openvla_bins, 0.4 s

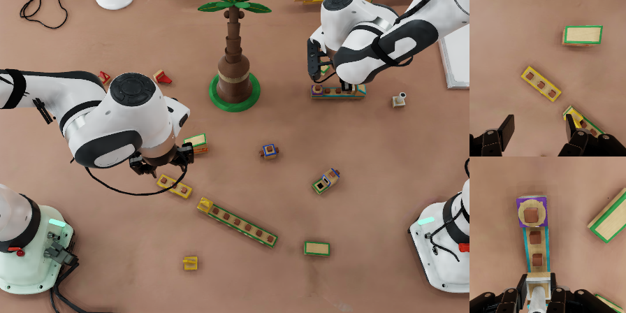R 328 -210 1174, 28 38 88, 3 -92 39, 31. L -158 34 952, 3 40 91, 97 -21 7, 65. Camera 1048, -2 -40 -92

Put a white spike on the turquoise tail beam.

128 128 128 128 128 128 0 128 128 128 128 128 128 184
